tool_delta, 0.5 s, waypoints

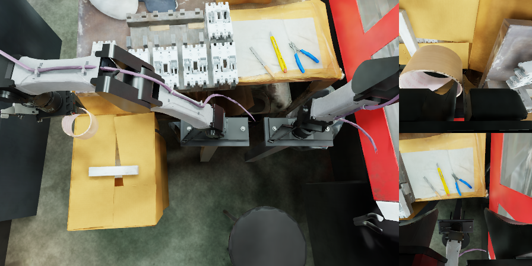R 402 488 462, 0 89 46, 100 0 1, 87. L -337 713 223, -2 100 2, -14 -2 99, 8. Camera 795, 3 98 22, 100 -3 0

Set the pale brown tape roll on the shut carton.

R500500500500500500500 L514468609502497501492
